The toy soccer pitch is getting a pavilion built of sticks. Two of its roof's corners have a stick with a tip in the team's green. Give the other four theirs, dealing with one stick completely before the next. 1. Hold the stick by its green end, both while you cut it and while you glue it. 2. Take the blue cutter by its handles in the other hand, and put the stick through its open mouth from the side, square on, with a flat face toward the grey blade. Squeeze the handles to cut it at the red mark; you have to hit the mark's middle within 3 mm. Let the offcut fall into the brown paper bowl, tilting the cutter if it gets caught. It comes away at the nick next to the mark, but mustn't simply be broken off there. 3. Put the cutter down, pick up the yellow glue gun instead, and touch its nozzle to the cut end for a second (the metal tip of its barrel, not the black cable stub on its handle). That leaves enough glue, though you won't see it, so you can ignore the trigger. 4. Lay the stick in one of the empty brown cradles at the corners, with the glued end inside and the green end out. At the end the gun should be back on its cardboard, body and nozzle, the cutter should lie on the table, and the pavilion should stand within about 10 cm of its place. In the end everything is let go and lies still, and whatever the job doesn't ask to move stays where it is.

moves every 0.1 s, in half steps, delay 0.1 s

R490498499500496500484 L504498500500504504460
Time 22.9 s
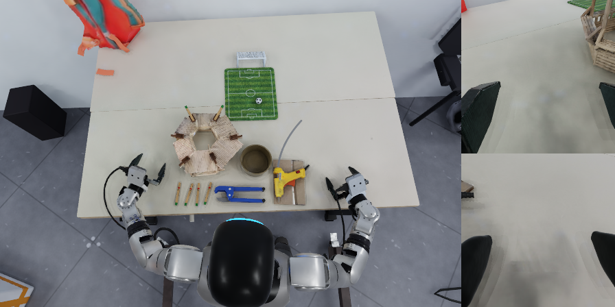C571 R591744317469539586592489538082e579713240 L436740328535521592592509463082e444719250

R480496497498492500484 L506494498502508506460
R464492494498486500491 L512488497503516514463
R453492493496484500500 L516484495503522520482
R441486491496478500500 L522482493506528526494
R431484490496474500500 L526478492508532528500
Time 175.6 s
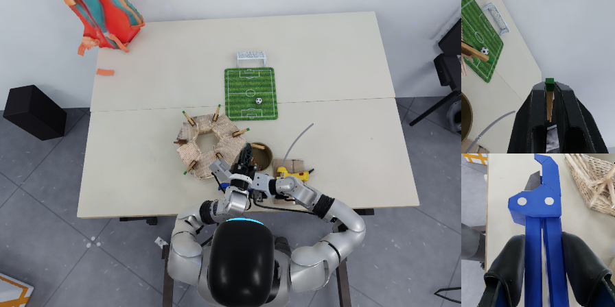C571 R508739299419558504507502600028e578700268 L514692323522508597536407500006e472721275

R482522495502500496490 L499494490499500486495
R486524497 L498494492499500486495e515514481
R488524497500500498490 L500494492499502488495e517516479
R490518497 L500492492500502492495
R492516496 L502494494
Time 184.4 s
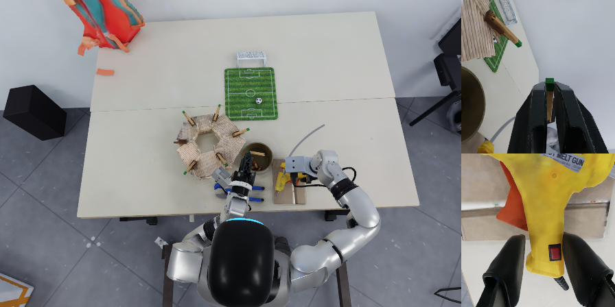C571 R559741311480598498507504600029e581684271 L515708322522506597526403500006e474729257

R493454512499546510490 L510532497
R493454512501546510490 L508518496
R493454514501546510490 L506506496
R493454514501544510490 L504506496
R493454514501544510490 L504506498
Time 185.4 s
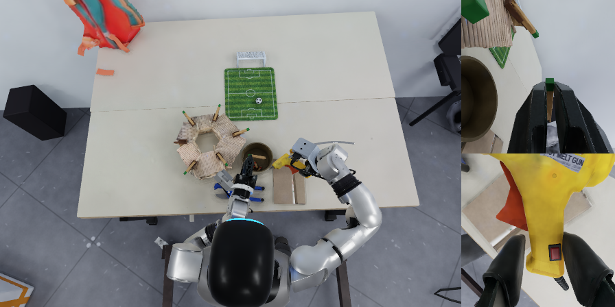C571 R558729314473596507562512578029e580680272 L516713321523506597525403500006e474730255

R495474510502516506490
R493474510502516506490
R493474510502516506490
R493474510504512506490
R494480508504506504490
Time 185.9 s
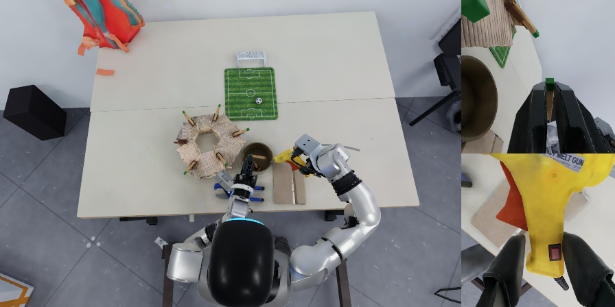C571 R558726314472596509572515568029e580680273 L516713321523506597525403500006e474730254

R494484508504500504490
R494486508504498504490
R492484508506498504490
R492486506504498502490
R494488506
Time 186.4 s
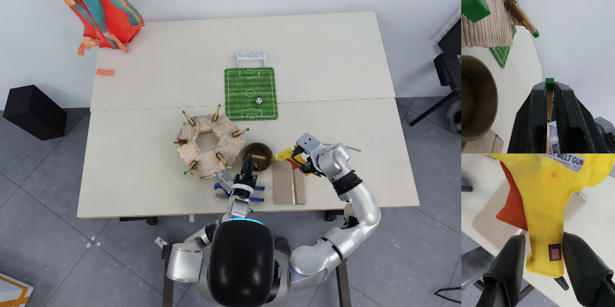C571 R558726315472595510574515566029e580679273 L516713321523506597525403500006e474730254

R498492504
hold
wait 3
L504504502
L508508504
L514508503
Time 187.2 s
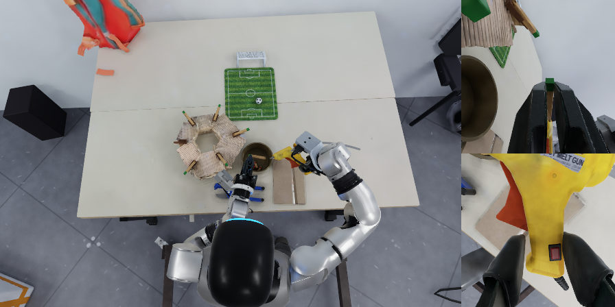C571 R557724315471595511573515567029e579679273 L516713322523506597525403500006e474730254

L516506501
L514502501
L512500501
L512498501
L512496499
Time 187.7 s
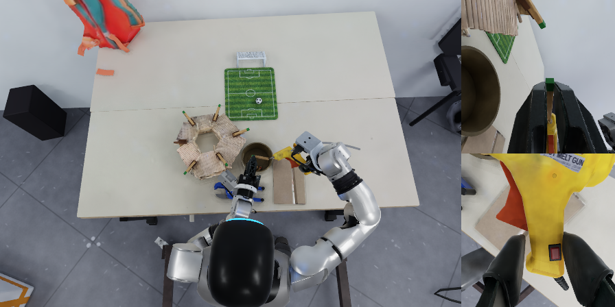C571 R557724315471595511573514567029e579679273 L519716322523508597525403502006e476730254

L508494500
L506492500
L504492500
L504492500
L504492500
L504492500
L504492500
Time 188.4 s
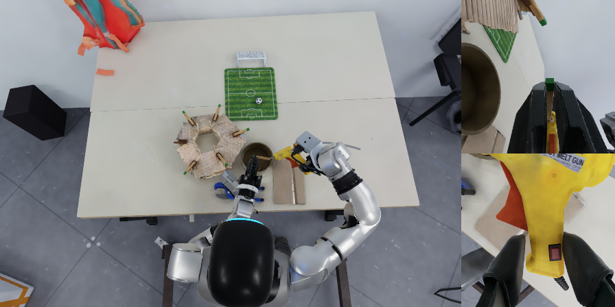C571 R557724316471595511573514567029e579679273 L520716322523508597525403502006e477730254

L504494500
L504494500
L504494500
L502496500
L502496500
L502496500
L502496500
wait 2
L494496500
L488494501
L488496501
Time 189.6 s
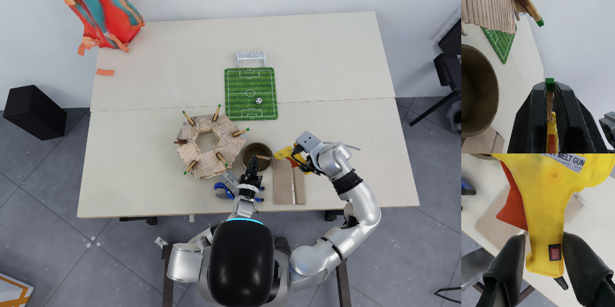C571 R557724315470595511573515567029e579679273 L520715322523507597526403501006e477730254

L490496503
L490498503
L498498502
L504500502
L508500502
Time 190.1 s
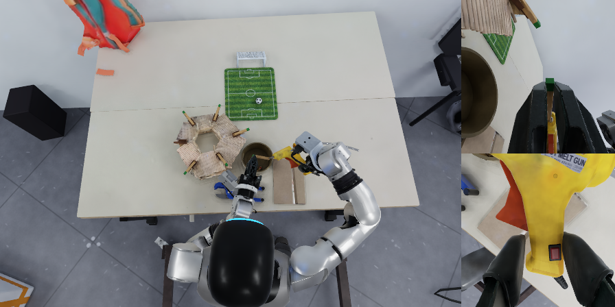C571 R556724315470595511573516567029e579679273 L519714322523507597526403500006e476730255

L510502501
L506500500
hold
hold
hold
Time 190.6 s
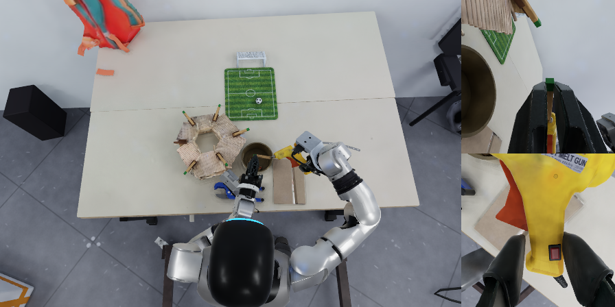C571 R557724316471595512573514567029e579679273 L520714322522507597525403501006e478730255

hold
hold
hold
hold
hold
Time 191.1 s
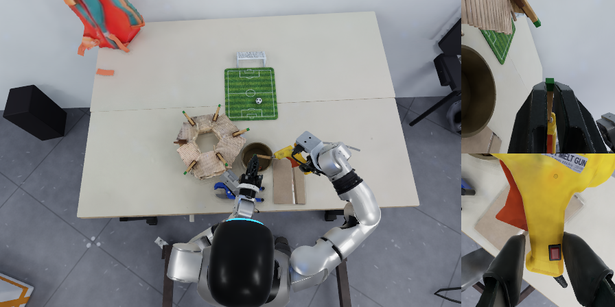C571 R557724316471595512573514567029e579679273 L520714322522507597525403501006e478730255

hold
hold
hold
hold
hold
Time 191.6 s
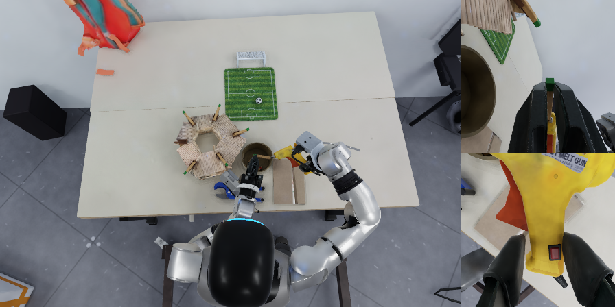C571 R557724316471595512573514567029e579679273 L520714322522507597525403501006e478730255

L496500500
L492498500
L492498500
L494500500
L494502502
L494502502
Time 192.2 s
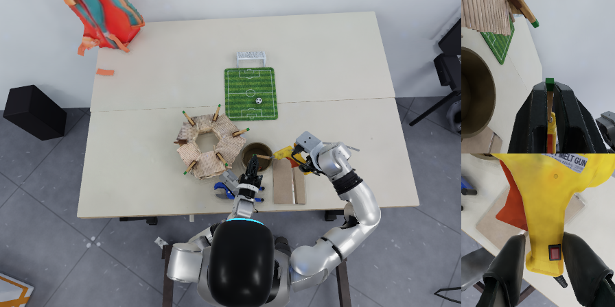C571 R557724315470595511573515567029e579679273 L520714322523506597526403500006e477730255

L494502502
L496502502
L496502502
L496502502
L496500502
L496500500
